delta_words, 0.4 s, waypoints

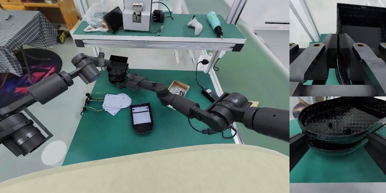R -148 626 644, -66 43 62, 68 -1 73, 78. L -230 538 695, 5 64 76, 100 1 -8, 3. Base. Head -8 51. Camera 668, 0 78 63, 100 0 0

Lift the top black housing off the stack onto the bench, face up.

R away 1 tipaway 0 L left 4 up 9 near 3 tipright 1 close 3 B500500500 E501500
